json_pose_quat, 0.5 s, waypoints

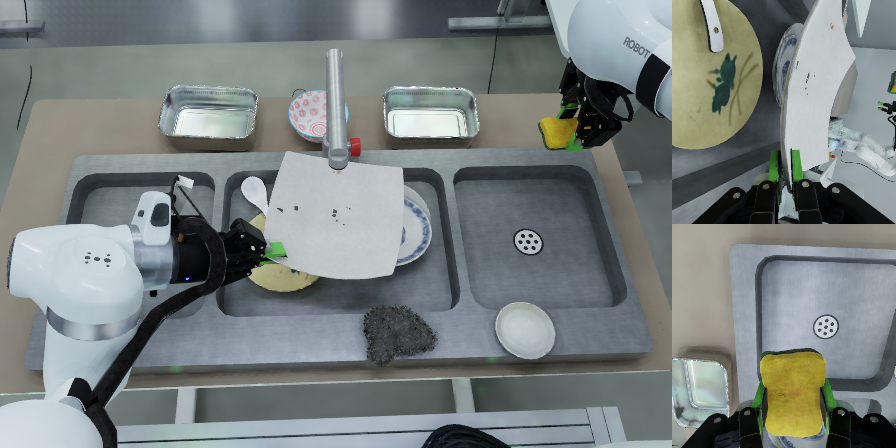R 498 -384 229, -3 0 -100, -100 -8 3, 44. L 349 73 137, 25 -83 -49, 28 -42 86, 8. Camera -4 4 878, 48 -3 -88, -4 -100 2
{"right": {"position": [0.498, -0.384, 0.229], "rotation": [0.010, 0.734, -0.679, -0.010], "gripper": 0.044}, "left": {"position": [0.349, 0.073, 0.137], "rotation": [0.503, 0.843, 0.188, 0.038], "gripper": 0.008}}

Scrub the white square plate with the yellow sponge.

{"right": {"position": [0.511, -0.400, 0.232], "rotation": [0.002, 0.732, -0.681, -0.003], "gripper": 0.005}, "left": {"position": [0.349, 0.072, 0.137], "gripper": 0.000}}
